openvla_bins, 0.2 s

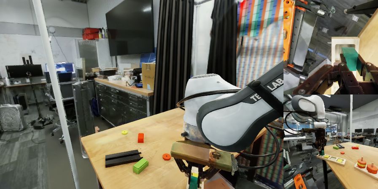R 171 282 461, 3 97 25, -91 -8 41, 24. Camera 436, -3 -97 -24

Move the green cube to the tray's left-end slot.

129 130 127 125 129 126 1
